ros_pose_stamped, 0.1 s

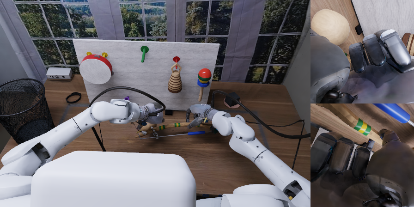R 577 -190 90, 3 27 -96, -100 5 -1, 15, tips -41 -156 224, -40 -180 224, -17 -149 123, 4 -150 118, 19 -160 112. L 574 -5 119, 63 31 -71, 47 -88 3, 92, tips -83 107 223, -86 219 221, -34 144 125, -13 145 122, 3 152 114. Camera -144 -37 954, 71 0 -71, 0 -100 0
right_pose: {position: {x: 0.5773, y: -0.1901, z: 0.0896}, orientation: {x: -0.683, y: 0.717, z: 0.091, w: 0.105}}
right_gripper: {position: 0.0150}
right_thumb: {thumb_x: -0.0412, thumb_y: -0.1564, thumb_z: 0.2241}
right_index: {index_x: -0.0395, index_y: -0.1803, index_z: 0.2244}
right_middle: {middle_x: -0.0167, middle_y: -0.1487, middle_z: 0.1228}
right_ring: {ring_x: 0.0038, ring_y: -0.1498, ring_z: 0.1178}
right_little: {little_x: 0.0189, little_y: -0.1599, little_z: 0.1117}
left_pose: {position: {x: 0.5738, y: -0.0047, z: 0.1186}, orientation: {x: -0.895, y: -0.228, z: -0.374, w: 0.080}}
left_gripper: {position: 0.0919}
left_thumb: {thumb_x: -0.0830, thumb_y: 0.1066, thumb_z: 0.2228}
left_index: {index_x: -0.0862, index_y: 0.2188, index_z: 0.2213}
left_middle: {middle_x: -0.0345, middle_y: 0.1442, middle_z: 0.1245}
left_ring: {ring_x: -0.0126, ring_y: 0.1446, ring_z: 0.1218}
left_little: {little_x: 0.0034, little_y: 0.1525, little_z: 0.1136}

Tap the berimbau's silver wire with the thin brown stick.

right_pose: {position: {x: 0.5775, y: -0.1903, z: 0.0898}, orientation: {x: -0.682, y: 0.718, z: 0.091, w: 0.105}}
right_gripper: {position: 0.0000}
right_thumb: {thumb_x: -0.0412, thumb_y: -0.1563, thumb_z: 0.2242}
right_index: {index_x: -0.0394, index_y: -0.1801, index_z: 0.2243}
left_pose: {position: {x: 0.5431, y: -0.0086, z: 0.1372}, orientation: {x: -0.897, y: -0.278, z: -0.338, w: 0.063}}
left_gripper: {position: 0.0938}
left_thumb: {thumb_x: -0.0830, thumb_y: 0.1069, thumb_z: 0.2228}
left_index: {index_x: -0.0861, index_y: 0.2186, index_z: 0.2214}
left_little: {little_x: 0.0033, little_y: 0.1526, little_z: 0.1135}
